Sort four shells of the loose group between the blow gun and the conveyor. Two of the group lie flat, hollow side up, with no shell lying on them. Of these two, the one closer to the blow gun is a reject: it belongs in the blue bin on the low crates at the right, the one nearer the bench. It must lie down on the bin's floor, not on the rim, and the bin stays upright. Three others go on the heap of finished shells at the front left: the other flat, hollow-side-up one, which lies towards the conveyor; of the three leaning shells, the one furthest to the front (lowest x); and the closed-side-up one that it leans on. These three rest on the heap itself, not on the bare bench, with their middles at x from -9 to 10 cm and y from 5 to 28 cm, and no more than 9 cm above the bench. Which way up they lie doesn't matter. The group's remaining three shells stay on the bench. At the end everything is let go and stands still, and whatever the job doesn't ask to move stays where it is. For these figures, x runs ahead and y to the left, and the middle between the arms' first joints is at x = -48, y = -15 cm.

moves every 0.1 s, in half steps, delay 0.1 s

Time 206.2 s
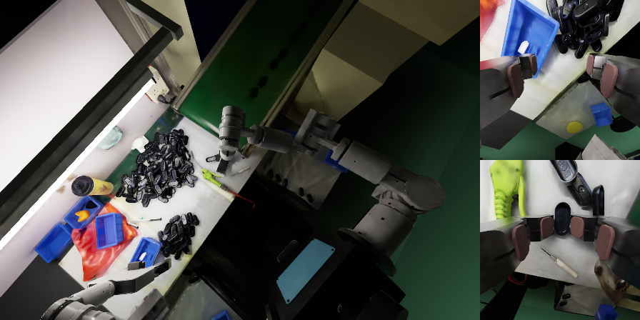C578 R486755297491599504538500593023e571678304 L416731182506600494599495510102e418688144

R500500500500500500505
hold
hold
hold
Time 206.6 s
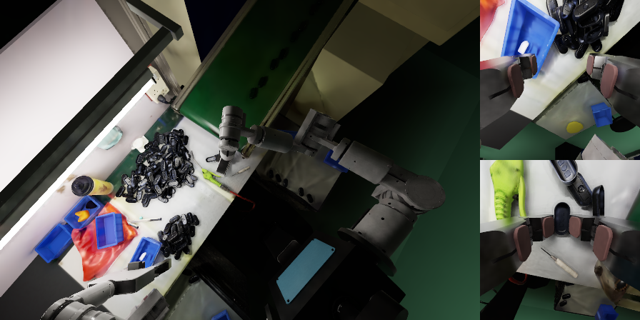C578 R486755296491599504538500593028e571678304 L416731182506600494599495510102e418688144

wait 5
R500488500
R500476500
R500474500
R500472500
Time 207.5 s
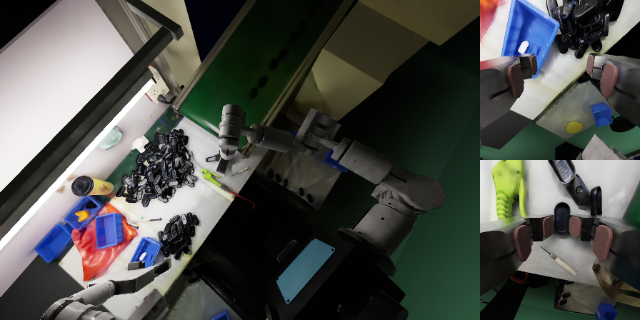C578 R486752297491599504538500592028e571676304 L416731182506600494599495510102e418688144

R500470500
R498470500
R498470500
R500472500
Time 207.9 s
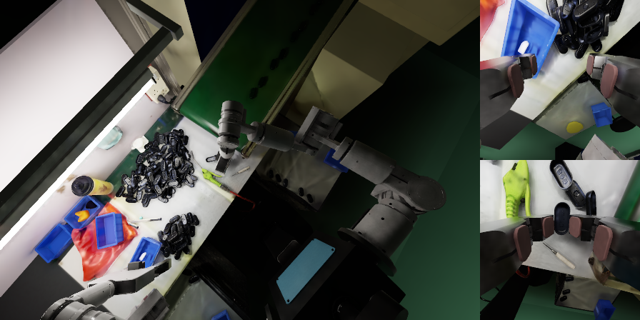C578 R486746297491600504538500592028e570673304 L416731182506600494599495510102e418688144

R500484500
R500496500
hold
hold
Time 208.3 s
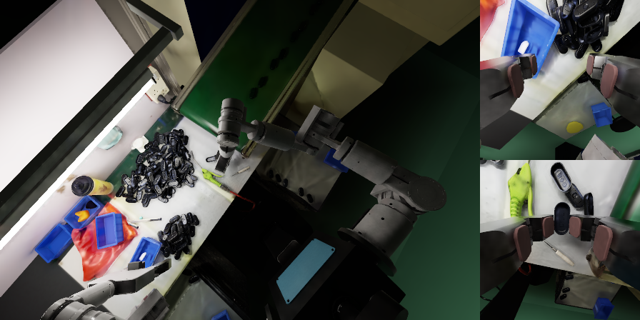C578 R486744297491599504538500592028e570670305 L416731182506600494599495510102e418688144

R500494506500502502500e504498506
R499476520502504506500e515490523
R500454540505508512500e530480543
R509436555505512516500e545470562
R529428561505514516500e562460577
